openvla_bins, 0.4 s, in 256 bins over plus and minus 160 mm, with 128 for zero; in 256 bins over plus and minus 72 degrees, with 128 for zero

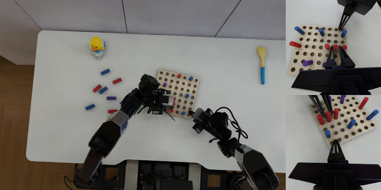R 210 79 1277, -60 -42 68, 64 -76 9, 0. L 122 41 1266, 79 18 58, -12 98 -14, 18. Camera 1302, 0 -14 -99

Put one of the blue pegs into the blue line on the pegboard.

127 126 126 128 128 128 0 124 125 112 131 128 126 44
